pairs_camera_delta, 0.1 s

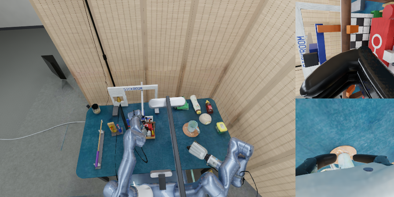R 333 365 1028, 0 23 97, -90 -42 10, 27, tips -6 96 116, -23 116 144, -25 79 89, -39 79 74, -58 82 68. L -42 210 1185, -4 -46 89, 5 89 46, 15, tips 2 99 116, 24 112 142, 24 77 86, 39 75 74, 56 75 66. Camera 1249, -3 -62 -79

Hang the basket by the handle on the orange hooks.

R: position x=+0 y=+0 z=+0 rotation rx=+0.0 ry=-0.1 rz=+0.0 grip=+5 thumb thumb_x=+0 thumb_y=+0 thumb_z=+0 index index_x=+0 index_y=-1 index_z=+0 | L: position x=+1 y=+2 z=+0 rotation rx=-0.4 ry=+0.1 rz=-0.1 grip=+19 thumb thumb_x=+1 thumb_y=-3 thumb_z=+5 index index_x=+0 index_y=+5 index_z=+2
